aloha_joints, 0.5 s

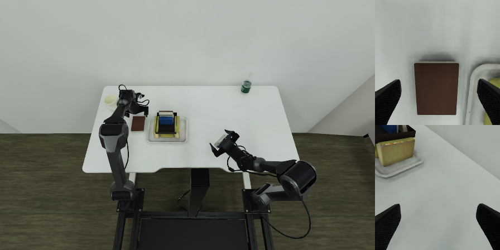R joints 36 83 -17 15 -31 -31, 284 -130 123, 77 40 -50, 60 -73 33, 99. L joints 2 122 -95 1 59 -1, 456 328 67, 13 0 -99, 5 -100 1, 99. Camera -161 32 1033, 50 0 -87, 1 -100 1
[0.029, 2.125, -1.661, 0.011, 1.026, -0.018, 0.99, 0.631, 1.445, -0.293, 0.260, -0.535, -0.538, 0.99]

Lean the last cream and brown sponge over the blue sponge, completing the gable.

[0.040, 2.153, -1.632, 0.007, 0.979, 0.003, 1.00, 0.631, 1.445, -0.293, 0.260, -0.535, -0.538, 1.00]
